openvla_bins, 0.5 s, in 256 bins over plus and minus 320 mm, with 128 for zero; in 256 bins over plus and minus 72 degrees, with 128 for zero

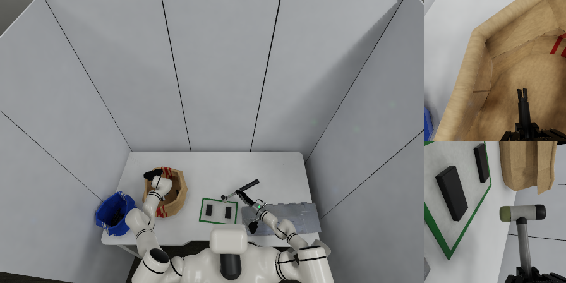R 143 284 1425, -59 -41 70, -31 -68 -67, 13. L -294 314 1471, -19 39 90, 91 -27 31, 15. Camera 1459, -3 -54 -84

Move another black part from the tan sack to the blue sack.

128 128 128 128 128 128 0 134 120 97 119 167 177 43
